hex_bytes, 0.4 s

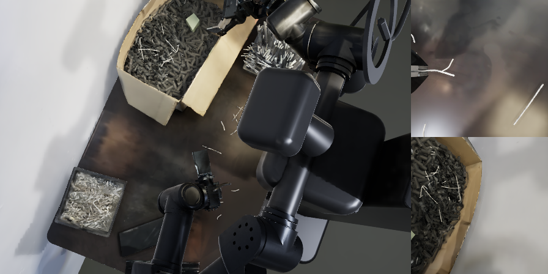R 7 1090 558, -81 58 9, 12 2 99, 107. L 7 1307 27, -1 100 0, 98 1 21, 2. Camera 1356, 0 99 17, 100 0 0

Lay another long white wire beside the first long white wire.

8008008008008008000009FA8CE8077FF7FC57AFE9
